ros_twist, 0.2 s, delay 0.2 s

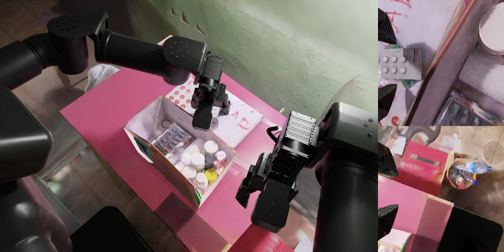R 372 -315 217, -18 -8 -98, -38 93 -1, 44. L 566 3 61, 18 11 -98, -52 86 0, 60. Camera 150 -336 876, 34 37 -86, 72 -70 -1

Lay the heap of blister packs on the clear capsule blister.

right_twist: {linear: {x: 0.000, y: 0.000, z: 0.000}, angular: {x: 0.00, y: 0.00, z: 0.00}}
right_gripper: {position: 0.045}
left_twist: {linear: {x: 0.001, y: -0.002, z: -0.024}, angular: {x: 0.00, y: 0.00, z: 0.00}}
left_gripper: {position: 0.060}
